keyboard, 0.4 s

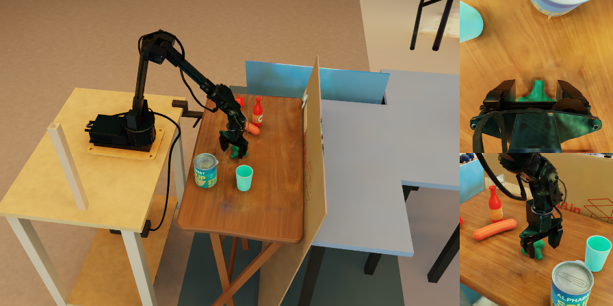R 12 933 950, 1 100 0, -84 1 54, 50. Camera 974, 0 71 71, 100 0 0

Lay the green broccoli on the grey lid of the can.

> f13 w1
